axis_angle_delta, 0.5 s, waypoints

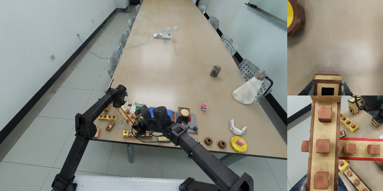R 273 -33 216, 34 77 -54, 76 -56 -32, 31. L 521 94 33, 28 -7 -96, -21 -98 1, 31. Camera -64 -69 820, 67 0 -74, 2 -100 2

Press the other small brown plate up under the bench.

right position: 1.7 0.8 0.1; rotation: 0.65 0.21 -0.73 8.3; gripper: 0.0
left position: -0.6 0.5 -0.5; rotation: 0.66 0.73 -0.18 2.2; gripper: 0.0
